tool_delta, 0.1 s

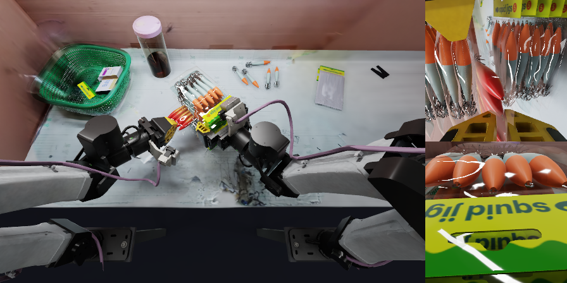R 6 424 271, -64 14 76, 76 0 65, 90. L -112 448 254, 71 29 64, -20 96 -21, 6. Camera 554, 0 91 42, 100 0 0

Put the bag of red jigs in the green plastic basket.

R499501500500499500487 L499507459496502503494
